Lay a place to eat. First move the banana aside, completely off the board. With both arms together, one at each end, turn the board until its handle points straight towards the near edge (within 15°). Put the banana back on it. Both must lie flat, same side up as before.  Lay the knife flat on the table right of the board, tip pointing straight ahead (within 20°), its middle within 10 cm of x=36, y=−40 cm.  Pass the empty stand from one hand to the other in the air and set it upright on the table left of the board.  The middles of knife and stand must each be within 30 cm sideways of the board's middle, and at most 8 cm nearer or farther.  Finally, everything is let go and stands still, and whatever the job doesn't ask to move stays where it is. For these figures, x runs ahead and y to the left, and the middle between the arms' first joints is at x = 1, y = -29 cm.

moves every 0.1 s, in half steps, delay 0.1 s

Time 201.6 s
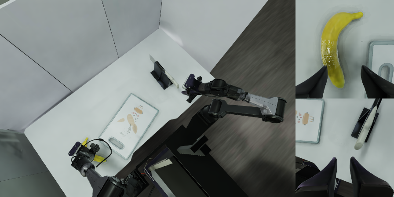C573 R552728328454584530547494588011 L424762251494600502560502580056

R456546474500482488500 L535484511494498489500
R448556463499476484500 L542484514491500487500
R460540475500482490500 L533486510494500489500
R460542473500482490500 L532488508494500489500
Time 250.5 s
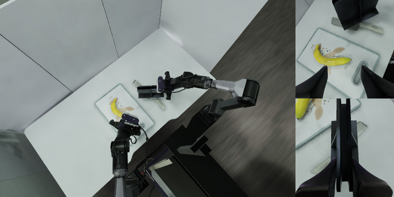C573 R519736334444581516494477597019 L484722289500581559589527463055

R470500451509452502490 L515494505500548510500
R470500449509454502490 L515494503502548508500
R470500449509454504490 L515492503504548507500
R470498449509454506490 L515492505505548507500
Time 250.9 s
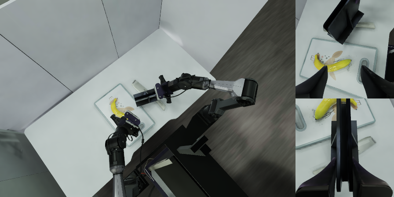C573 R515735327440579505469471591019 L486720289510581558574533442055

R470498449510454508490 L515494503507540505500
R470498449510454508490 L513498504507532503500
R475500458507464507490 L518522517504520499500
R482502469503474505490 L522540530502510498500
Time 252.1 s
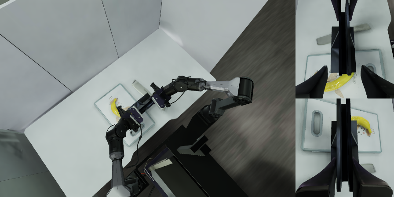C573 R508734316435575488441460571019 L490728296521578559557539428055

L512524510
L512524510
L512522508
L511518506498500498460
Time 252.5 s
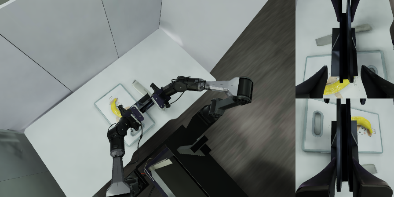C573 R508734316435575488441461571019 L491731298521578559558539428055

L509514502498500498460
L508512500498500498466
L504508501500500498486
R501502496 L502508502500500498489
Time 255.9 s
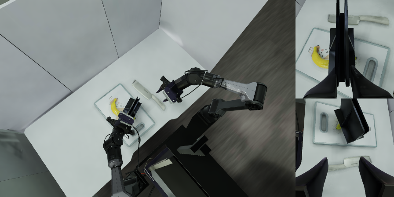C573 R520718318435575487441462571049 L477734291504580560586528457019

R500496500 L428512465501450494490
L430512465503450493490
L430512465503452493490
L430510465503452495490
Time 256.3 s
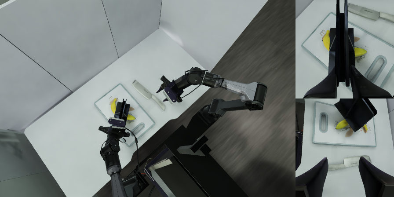C573 R520718318435575488441461571049 L466736286492580559596523482019

L430510465503452495490
L430510465505452495490
L430516465503452493490
L432522465503454493490
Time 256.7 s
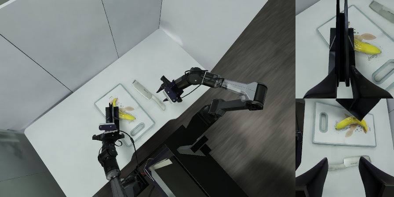C573 R520718318435575488441461571049 L456737282480580556598518509019

L432530466500454492490
L434534466500454490490
L434540466498454488490
L436544466498454488490
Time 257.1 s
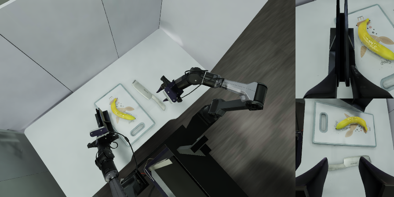C573 R520718318435575488441461571049 L445740277471581551593511535019

L454532474496470493490
L459530478497474495490
L461530479497476496490
L463532479499476496490
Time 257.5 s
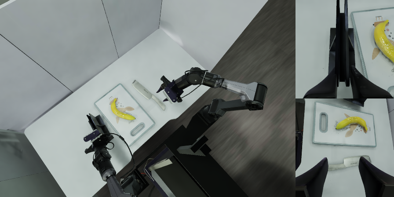C573 R520718318435575488441461571049 L438744274467584544585505553019

L470534483498484498490
L480534490498490500490
L486530493498494500490
L489528494
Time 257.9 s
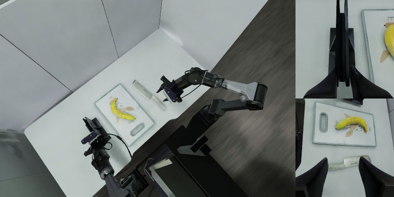C573 R520718318435575488441461571049 L434749272465584541580504560019

L491522494
L491524494
L493524495
L493526495
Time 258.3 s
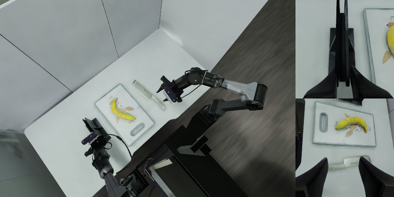C573 R520718318435575488441461571049 L433751272465584541579503561019

L493520493498498502532
L493514493496498503532
L496514493496500501523
L502518489493500497500
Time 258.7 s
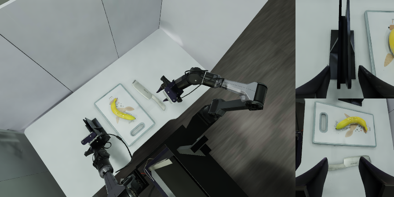C573 R520718318435575488441461571049 L432752273463583542578503562048

L502518489494502499500
L502518489494502499500
L502516491494502499500
L503512493
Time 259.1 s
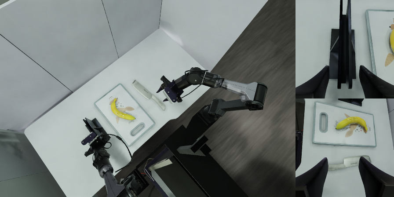C573 R520717318435575488441461571049 L432753272464584541578503563050

L501506496
L500504498
hold
hold
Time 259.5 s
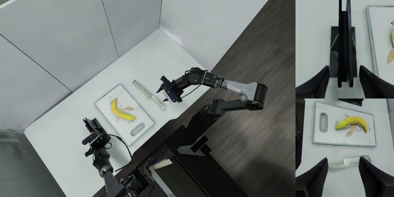C573 R520717318435575488441461571049 L432754272464585540579505561050

L515466481
L530434464
L543412449
L548408442
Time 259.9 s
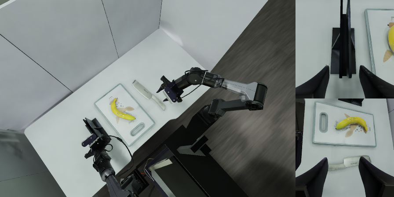C573 R520717318435575488441461571049 L434748269463584540579505562050

L533436461
L518464480
L507486495
L502490500
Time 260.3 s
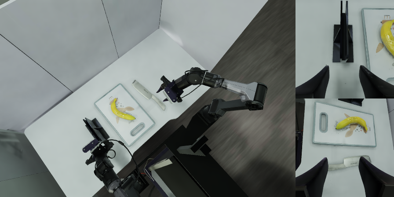C573 R520717318435575488441461571049 L439739263464585539578504562050

L500488500
L500488500
L500490500
L500494502
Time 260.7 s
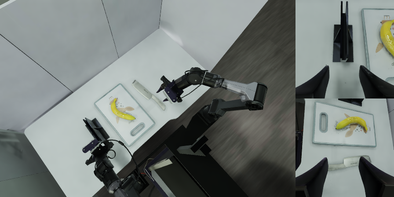C573 R520717318435575488441461571049 L439738262464585539578504562050

hold
hold
hold
hold
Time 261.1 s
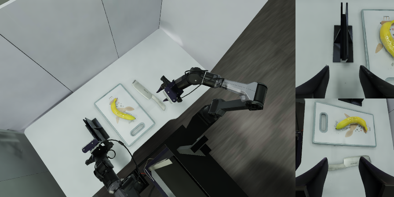C573 R520717318435575488441461571049 L439738263464585539578504562050

hold
hold
hold
hold
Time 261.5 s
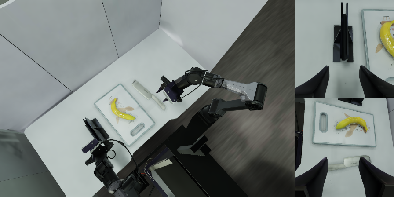C573 R520717318435575488441461571049 L439738263464585539578504562050

hold
hold
hold
hold
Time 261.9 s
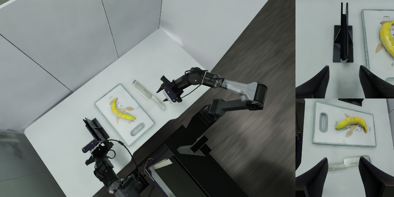C573 R520717318435575488441461571049 L439738263464585539578504562050

hold
hold
hold
hold
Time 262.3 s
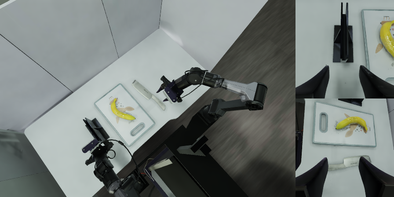C573 R520717318435575488441461571049 L439738263464585539578504562050

done
